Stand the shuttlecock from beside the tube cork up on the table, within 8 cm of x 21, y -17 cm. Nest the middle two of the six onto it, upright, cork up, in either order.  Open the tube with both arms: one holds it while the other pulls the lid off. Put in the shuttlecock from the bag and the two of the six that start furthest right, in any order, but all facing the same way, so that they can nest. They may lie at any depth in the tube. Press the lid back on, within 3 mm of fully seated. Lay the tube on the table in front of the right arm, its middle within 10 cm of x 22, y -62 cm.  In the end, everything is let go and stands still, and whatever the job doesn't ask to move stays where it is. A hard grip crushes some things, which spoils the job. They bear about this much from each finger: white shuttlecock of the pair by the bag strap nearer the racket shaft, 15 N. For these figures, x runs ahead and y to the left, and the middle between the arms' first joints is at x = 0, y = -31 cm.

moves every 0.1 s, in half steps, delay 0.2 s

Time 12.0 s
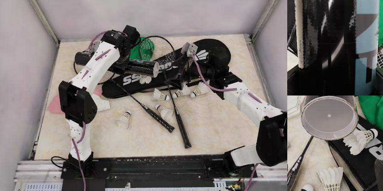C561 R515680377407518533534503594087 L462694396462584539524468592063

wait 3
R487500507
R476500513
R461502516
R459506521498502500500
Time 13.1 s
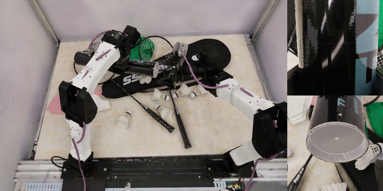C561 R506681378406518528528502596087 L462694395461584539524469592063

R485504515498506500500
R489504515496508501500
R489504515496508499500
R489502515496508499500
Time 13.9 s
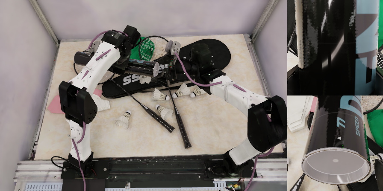C561 R501681380405517527527501596087 L462693395461584539524469592063

R504502509496508499500
R504502509496508499500
R506504507496508499500
R505506505496506499500
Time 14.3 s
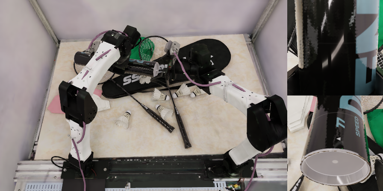C561 R501681381405517528528501596087 L462693395461584539524469592063

R503506504496504499500
R502506500
R502506500
R502504498
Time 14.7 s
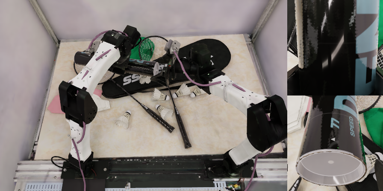C561 R501681382406517530531501595087 L462693396461584539524468592063

R502504498
R502504498
hold
hold
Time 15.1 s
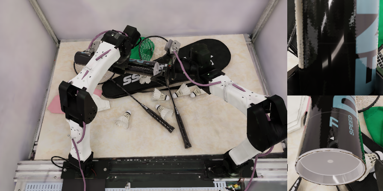C561 R501681382406518530531502595087 L462693396462584539524468592063

hold
R500500498500500500463
R500500498500500500463
R500500498500500500474
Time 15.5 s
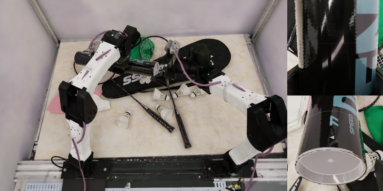C561 R501681382406518530531502595076 L462693396462584539524468592063

R500500500500500500487
R500500500500500500487
R500500500500500500486
R504500497
R507500496
R513498495
R519498492
R528496488
R535494482
R543492481
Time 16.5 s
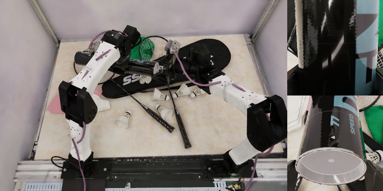C561 R501681381406518530531503595064 L462694396462584539524468592063

R543492483 L496498501
R540494486 L488500500
R538496488 L482500502501496506490
R538498488 L476500503502494508490
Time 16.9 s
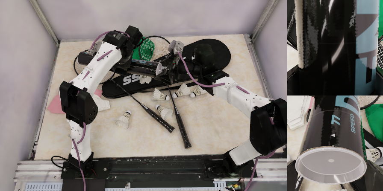C561 R505680380406518529530503595064 L466694395466585540526468591063

R542498487 L474500503502494508490
R544498487 L474500503500494508490
R545498489 L470500504500494508490
R539500492 L466500505502492510490
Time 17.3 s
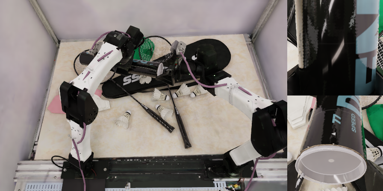C561 R506679378405517528529503596065 L467693394467585540527468591063

R536502495 L465502507502490510490
R534504497 L463502508502490512490
R532506497498506498490 L463502508502490512490
R532506497498506498490 L463502508502490512490
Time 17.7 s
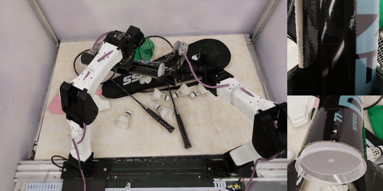C561 R507679378405516527528502596065 L468693394468586540527467591063

R532506497498506498490 L463502508502490512490
R531504500498506498490 L463502508502490512490
R531504500497506496490 L463502508502490512490
R526504499498506498490 L465502507502490510490
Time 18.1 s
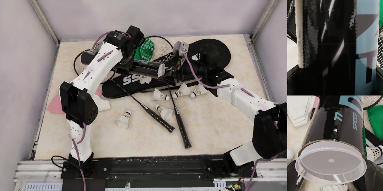C561 R508679377405516527528502596065 L467693394468586540527468591063

R509498494 L493506497
R496498493 L518508490
R493498497 L524510489497504496490
R494498499 L522510489495504497490
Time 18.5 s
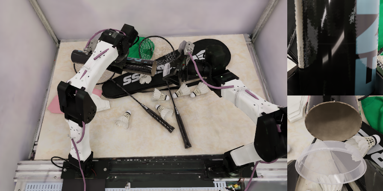C561 R513680378407518531532504595065 L459692397460582540523467592063

R494498499 L517510492495504497490
R494498499 L509508494
R494498499 L504508497
R496498499 L504508497
